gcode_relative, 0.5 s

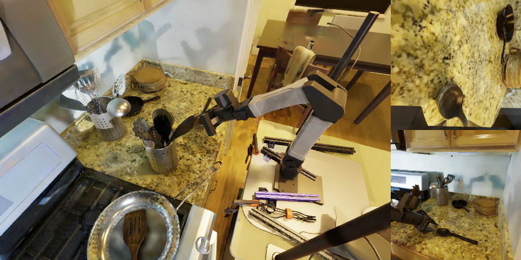R 394 -139 79, 74 -17 -65, 57 -35 74, 31. Camera 242 491 704, 22 -63 -75, -94 -33 0

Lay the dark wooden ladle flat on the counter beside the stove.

G91 G1 X-10.2 Y2.4 Z61.5 A-0.1 B0.0 C-0.1 S39.8
